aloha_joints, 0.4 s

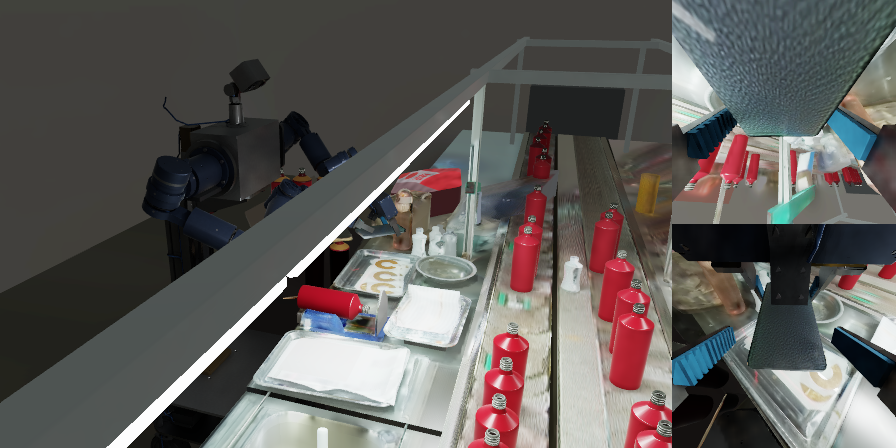R joints 154 -102 0 97 13 -73 -112, 400 105 198, 61 59 -53, 70 -72 0, 92. L joints -136 -114 152 -77 -3 127 77, 480 176 170, 34 33 -88, -69 72 1, 77. Camera 950 -1677 881, -32 88 -34, 94 34 0
[-2.375, -1.997, 2.644, -1.347, -0.048, 2.218, 1.337, 0.83, 2.689, -1.785, -0.003, 1.695, 0.221, -1.268, -1.950, 1.00]

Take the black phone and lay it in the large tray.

[-2.372, -2.011, 2.644, -1.368, -0.046, 2.250, 1.320, 0.66, 2.689, -1.785, -0.003, 1.695, 0.221, -1.268, -1.950, 1.00]
